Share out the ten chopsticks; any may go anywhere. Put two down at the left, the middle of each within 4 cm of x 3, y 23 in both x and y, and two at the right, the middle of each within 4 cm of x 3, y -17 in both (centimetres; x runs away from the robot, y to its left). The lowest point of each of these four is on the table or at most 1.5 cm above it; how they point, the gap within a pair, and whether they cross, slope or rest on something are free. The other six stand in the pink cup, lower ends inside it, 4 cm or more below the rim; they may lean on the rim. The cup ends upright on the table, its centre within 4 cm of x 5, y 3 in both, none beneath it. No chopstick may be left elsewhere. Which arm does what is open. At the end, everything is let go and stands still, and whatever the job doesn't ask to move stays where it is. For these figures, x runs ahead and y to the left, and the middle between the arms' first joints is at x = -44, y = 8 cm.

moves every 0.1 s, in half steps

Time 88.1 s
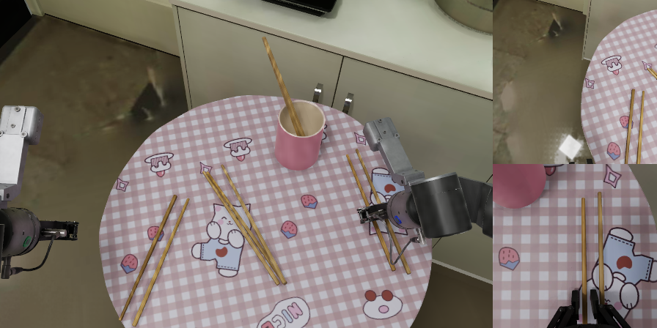C558 R555704352491591540597500523014e625612289 L429676331501591542600500496014e399597230

R477436507500496500500
R458418511498492500500
R433436518498490502500
R425466519498492500500
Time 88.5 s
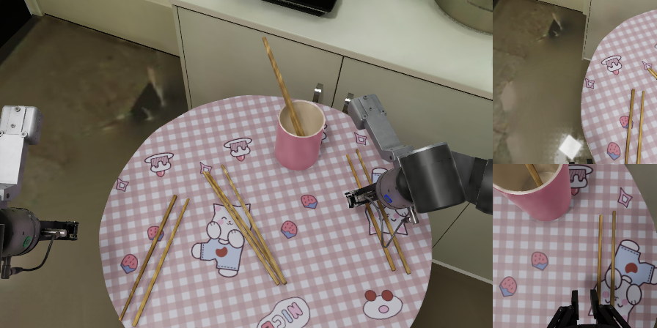C558 R547693353490593537596500527014e621610292 L429676331501591542600500496014e399597230

R424486515498494500500e445522535
R448490512e465520520
R451498506498496500500
R440498509496496498500
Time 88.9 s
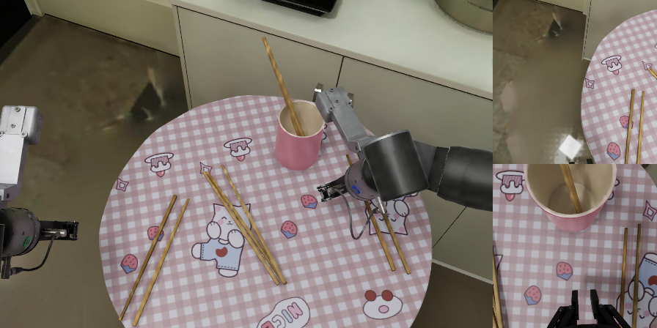C558 R535692355489593535595500530014e613612298 L429676331501591542600500496014e399597230

R422492512496494499500
R448492512
R450492512500496500500
R440494513498494498500
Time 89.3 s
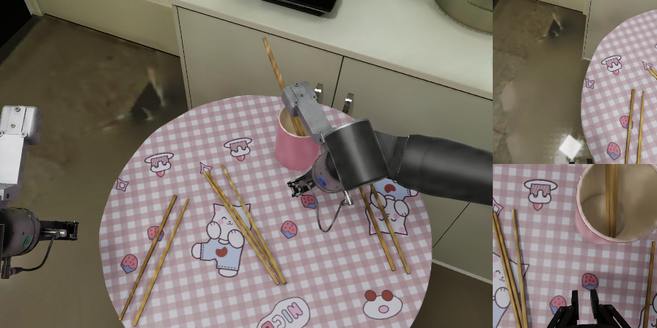C558 R523691357489594532594500533014e602614302 L429676331501591542600500496014e399597230

R424492513498492500500
R448492510e454512510
R450494510498496500500e453514508
R438500510496496498500
